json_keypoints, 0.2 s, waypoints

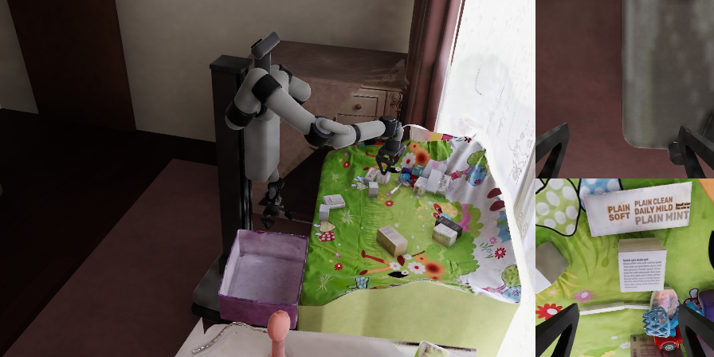R 510 115 81, -1 0 -100, 25 97 0, 77. L -22 225 -436, -12 4 -99, -2 -100 -4, 89. Base. Camera 701 -1613 1175, -31 77 -56, 93 37 0
{"right": {"points": [510.8, 114.9, 200.7, 497.4, 67.7, 80.9, 521.8, 162.0, 80.6]}, "left": {"points": [-7.7, 220.4, -317.2, -22.6, 170.9, -438.5, -20.9, 280.1, -434.0]}, "base": [0.0, 0.0, 0.000]}

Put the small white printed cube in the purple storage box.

{"right": {"points": [510.0, 115.1, 199.8, 496.4, 68.1, 80.0, 520.8, 162.0, 79.7]}, "left": {"points": [-8.7, 220.0, -317.1, -23.0, 170.9, -438.6, -20.6, 280.1, -433.8]}, "base": [20.8, 3.9, 0.000]}
